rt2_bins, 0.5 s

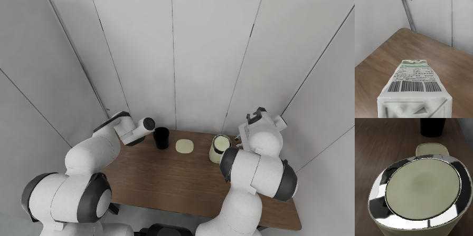R 502 -431 180, 5 64 -77, 100 -8 -1, 31. L 546 229 213, 38 51 -78, 55 -80 -26, 38. Camera -74 -61 1019, 69 1 -73, 0 -100 -1

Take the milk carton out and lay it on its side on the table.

0 128 128 128 128 128 128 156 107 168 106 150 76 167 148
